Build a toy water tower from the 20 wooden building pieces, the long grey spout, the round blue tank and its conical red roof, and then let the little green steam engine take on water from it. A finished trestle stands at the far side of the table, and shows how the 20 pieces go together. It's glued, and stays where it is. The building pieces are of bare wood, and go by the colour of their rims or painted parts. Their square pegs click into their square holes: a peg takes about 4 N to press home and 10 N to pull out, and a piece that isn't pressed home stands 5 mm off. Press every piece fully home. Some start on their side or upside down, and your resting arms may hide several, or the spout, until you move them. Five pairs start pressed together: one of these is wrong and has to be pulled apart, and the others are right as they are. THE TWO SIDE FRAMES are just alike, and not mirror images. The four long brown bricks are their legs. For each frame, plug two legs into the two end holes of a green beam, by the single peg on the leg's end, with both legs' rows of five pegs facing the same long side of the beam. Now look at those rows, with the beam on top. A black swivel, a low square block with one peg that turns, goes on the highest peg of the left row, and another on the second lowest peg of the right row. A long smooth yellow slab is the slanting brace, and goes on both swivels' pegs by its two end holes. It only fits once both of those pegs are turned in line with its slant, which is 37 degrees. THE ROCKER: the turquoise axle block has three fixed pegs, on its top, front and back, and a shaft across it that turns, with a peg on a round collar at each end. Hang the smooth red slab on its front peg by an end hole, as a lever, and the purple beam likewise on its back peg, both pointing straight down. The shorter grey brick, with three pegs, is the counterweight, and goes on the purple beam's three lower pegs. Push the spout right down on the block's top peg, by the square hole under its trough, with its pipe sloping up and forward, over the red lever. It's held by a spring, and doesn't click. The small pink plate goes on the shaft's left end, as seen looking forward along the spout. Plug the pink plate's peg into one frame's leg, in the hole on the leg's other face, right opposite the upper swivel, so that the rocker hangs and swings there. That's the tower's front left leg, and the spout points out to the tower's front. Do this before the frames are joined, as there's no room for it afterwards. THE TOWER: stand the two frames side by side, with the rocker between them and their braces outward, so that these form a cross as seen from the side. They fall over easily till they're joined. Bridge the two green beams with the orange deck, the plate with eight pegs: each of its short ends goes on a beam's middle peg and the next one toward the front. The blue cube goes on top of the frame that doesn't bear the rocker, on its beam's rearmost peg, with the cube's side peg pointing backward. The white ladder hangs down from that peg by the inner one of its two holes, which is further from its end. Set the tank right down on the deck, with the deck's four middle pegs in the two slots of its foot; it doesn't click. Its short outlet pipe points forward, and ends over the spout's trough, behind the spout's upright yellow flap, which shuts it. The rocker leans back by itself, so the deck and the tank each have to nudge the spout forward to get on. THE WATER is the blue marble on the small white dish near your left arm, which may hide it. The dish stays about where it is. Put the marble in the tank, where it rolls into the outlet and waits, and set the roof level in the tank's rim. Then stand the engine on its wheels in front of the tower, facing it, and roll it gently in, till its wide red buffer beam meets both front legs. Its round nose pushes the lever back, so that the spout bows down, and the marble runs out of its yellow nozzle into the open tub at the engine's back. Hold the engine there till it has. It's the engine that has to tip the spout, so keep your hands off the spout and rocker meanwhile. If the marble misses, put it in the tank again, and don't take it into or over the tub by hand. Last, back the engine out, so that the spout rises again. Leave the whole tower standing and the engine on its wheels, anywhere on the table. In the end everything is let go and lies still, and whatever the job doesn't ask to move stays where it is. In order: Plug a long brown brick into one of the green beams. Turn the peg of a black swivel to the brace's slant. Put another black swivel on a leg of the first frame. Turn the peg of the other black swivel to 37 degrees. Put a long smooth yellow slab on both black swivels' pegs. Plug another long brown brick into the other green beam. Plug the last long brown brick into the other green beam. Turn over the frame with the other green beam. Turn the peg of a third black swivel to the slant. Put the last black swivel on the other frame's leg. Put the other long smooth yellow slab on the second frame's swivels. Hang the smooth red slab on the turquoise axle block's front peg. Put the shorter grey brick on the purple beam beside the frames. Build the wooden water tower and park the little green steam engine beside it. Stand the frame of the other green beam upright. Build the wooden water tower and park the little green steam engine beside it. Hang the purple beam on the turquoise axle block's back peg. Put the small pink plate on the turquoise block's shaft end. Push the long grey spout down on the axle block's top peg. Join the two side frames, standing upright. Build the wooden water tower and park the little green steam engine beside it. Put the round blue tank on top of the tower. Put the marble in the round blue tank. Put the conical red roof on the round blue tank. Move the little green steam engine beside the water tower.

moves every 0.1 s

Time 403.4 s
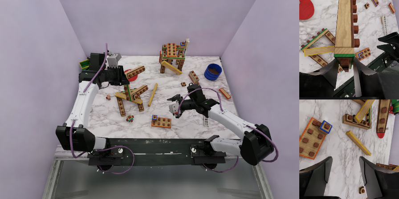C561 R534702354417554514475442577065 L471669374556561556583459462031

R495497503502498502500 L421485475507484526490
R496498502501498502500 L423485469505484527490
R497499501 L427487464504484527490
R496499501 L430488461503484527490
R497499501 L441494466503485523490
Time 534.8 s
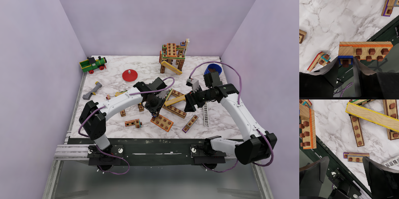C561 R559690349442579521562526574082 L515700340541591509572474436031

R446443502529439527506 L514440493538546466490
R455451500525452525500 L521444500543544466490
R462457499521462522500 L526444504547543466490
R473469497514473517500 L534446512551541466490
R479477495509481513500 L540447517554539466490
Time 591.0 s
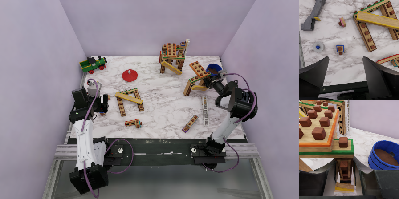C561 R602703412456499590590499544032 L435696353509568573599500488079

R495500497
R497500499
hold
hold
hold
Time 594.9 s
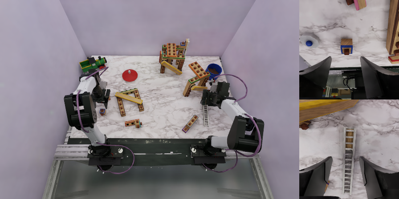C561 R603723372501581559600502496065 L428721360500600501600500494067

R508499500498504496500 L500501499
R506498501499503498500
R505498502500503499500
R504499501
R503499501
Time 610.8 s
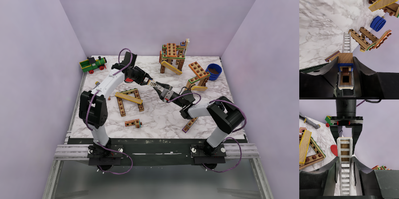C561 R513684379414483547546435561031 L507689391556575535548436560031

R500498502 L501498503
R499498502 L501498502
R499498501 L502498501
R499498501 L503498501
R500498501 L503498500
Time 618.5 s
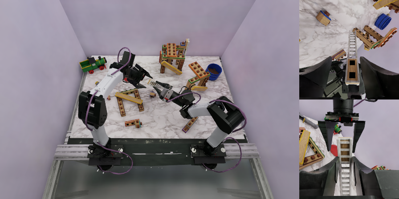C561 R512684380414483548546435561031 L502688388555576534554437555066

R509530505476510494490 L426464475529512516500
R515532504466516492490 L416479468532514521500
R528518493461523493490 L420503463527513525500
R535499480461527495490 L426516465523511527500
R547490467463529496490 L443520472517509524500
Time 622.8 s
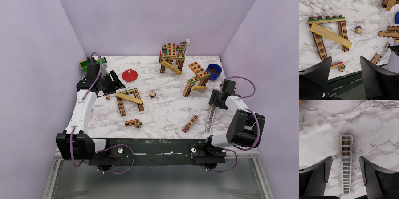C561 R618724367521587545593496465066 L463683371537571559583445514066

R501498500
R501498501
R501498502
R501498502
R500498502
R500498502
R500498502
R500498502
hold
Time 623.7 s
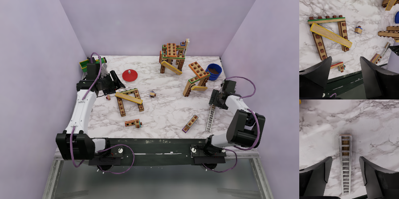C561 R618724367521587545593496464066 L463683371537571559583445514066

hold
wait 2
R493498482484499506500 L509505504504518508500
R486496463467498513500 L517510509508537516500
R490491474457499518500 L531518520512555521500
R495492484452500521500 L543522530516567522500
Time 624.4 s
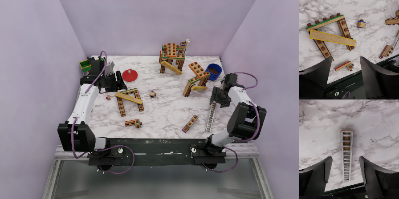C561 R618720368512596525594497465066 L467687375545574549589456487066

R500505493455501520500 L553526535520573519505
R501515495460501518500 L558530535523575515505
R496515485470500514500 L564535532525575510507
R494508481479500510500 L568540528526574506500
R493499479487499507500 L571543521525569502505
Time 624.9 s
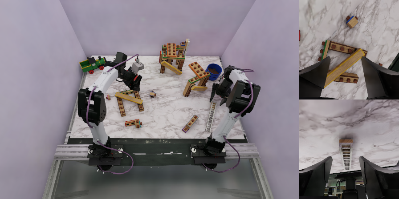C561 R620726373497600491593499464066 L488704388563576517548479415073

R494494483492499505500 L571545516523564498500
R496496487494499504500 L564541508520554495500
R496498487494499503500 L557535504516546494500
R497499488495500503500 L543526499511534494500
R497500489495500503500 L535517498508525494500
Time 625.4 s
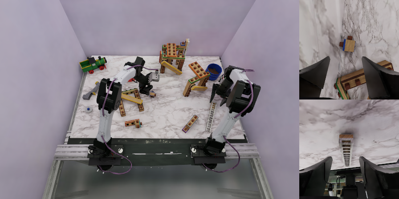C561 R619724371495599488593500464066 L508721393567574492492497400075

R498500490496500502500 L522507495504516495500
R498501493497500502500 L515501494502510496500
R498501495 L511497495500506497500
R499502497 L510497495499505497500
R499502498 L509497495499504497500
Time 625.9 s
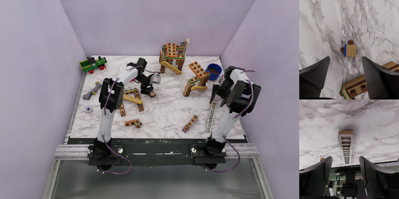C561 R619724369494599486593501464066 L510723393568572490484502401075

R500502499 L509498494498504498500
R500502499 L507500493498503499500
L506501495
L502501496
hold
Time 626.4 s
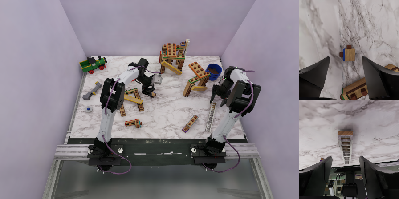C561 R619724369493599486593501464066 L513722392569571487480501402075

hold
hold
hold
L499500502
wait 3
R500512501501500499500 L501511502501500499500
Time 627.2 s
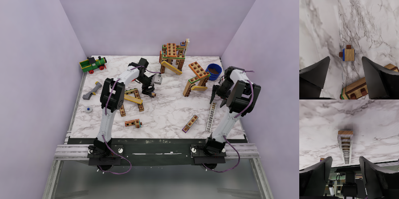C561 R619725368493599485593501464066 L513722392569571487480501402075

R501524502 L503522503
R499528499 L502529500
R500526499500500499500 L501534495498500501500
R500516502 L499527494
R501507506503500498500 L500516496
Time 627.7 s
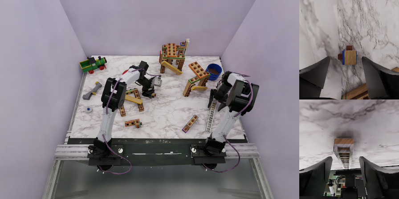C561 R618733365492598482593501464066 L513729392569571486480500402075

R502503507503500498500 L500509497
R501501505 L499507496
R501500504 L499507495
R501500504 L499507494
R500500503 L499506495
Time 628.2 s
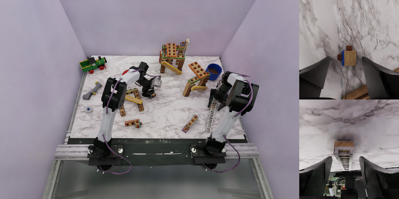C561 R618733366493598483593501464066 L513731392569571486480500402075

R500499502 L500503497
hold
L501498500
L501498500
L500498500
L500498500
L499498500
L500498500
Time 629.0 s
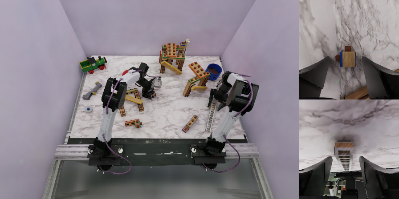C561 R618733367493598484593501464066 L513732391569571486480500402075

L499498500
L500498500
hold
L500498500
hold
hold
L499498500
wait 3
R501499500500500500460 L500498500500500500460
R501499500500500500460 L499499500500500500460
R501499501500500500460 L499499500500500500460
R500500501500500500470 L500498500500500500460
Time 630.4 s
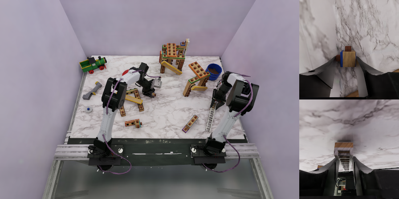C561 R618733367493598484593501464031 L513732391569571486480500402042

R500500501501500500470 L500499500500500500460
R500500502501500499470 L500498501500500500460
hold
L500498501
L500498502
L500498502
L501498502
L501498502
L501498502
L501498502
L501498502
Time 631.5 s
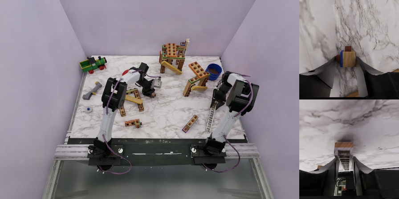C561 R618733367493598484593500463031 L513732391569571486480499402042

L501498502
L500498502
L500498502
L500499502
L500499502
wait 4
R496488497499500502490 L506484508503499497490
R493475494498500504490 L512469516506497494490
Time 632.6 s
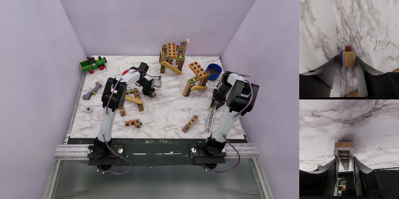C561 R618733367493599484593500463031 L514731392569571487481500402042

R485456498502499507490 L529446514514497486490
R477439502507497509490 L542430507520497479490
R468426505513495511490 L553420487524500471490
R460421502516493513490 L560419471526504466490
R454419495517491515490 L553441460523506465490
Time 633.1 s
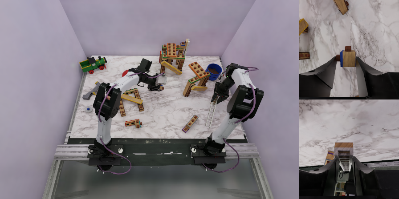C561 R611711368489599499594510467031 L527706389585553503485529405042

R452421491518490517490 L545460459521507466490
R449424490520489518490 L530484454517508469490
R447426490523488518490 L520496449515508471490
R439434495526485520490 L508506443510507477490
R432442499529483521490 L499509439507506481490
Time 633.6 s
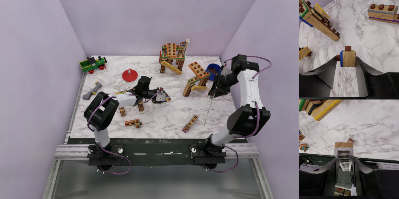C561 R594684365473593525594532485031 L534707366596527500488543411042

R423466503527480524490 L504496451506505485490
R418488507524478526490 L511486462506505488490
R418515505515478527490 L516480479506503491490
R421529506511479527490 L512486487504502493490
R429533501508480525490 L504497494502499497490
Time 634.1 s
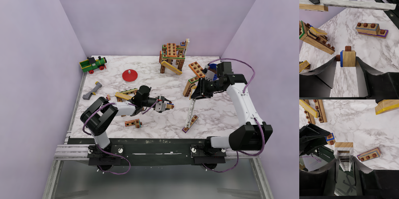C561 R566687359444577529583554516031 L538702354598516494487549414042

R435530494507482523490 L500504499
R447519491507484521490 L499506499
R455513489506486519490 L499506499
R467507491505489515490 L499506499
R474506492503491512490 L499506499
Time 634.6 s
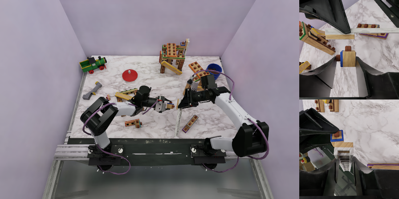C561 R550699351429567519570566528031 L538702354599516494487550414042

R482500497503493510490 L499506499
R487496502503495508490 L499505500
R490493504503496507490 L499503501
R491493504502497507490 L500502501
R492493503502497506490 L500503501
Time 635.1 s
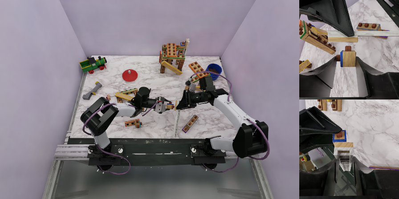C561 R548700350426565518567568531031 L538702354599515496489551414042

R492494502502497506490 L500503500
R493495502501497505490 L500503500
R495497501500498504490 L500503500
R497499500 L500503500
L500503500
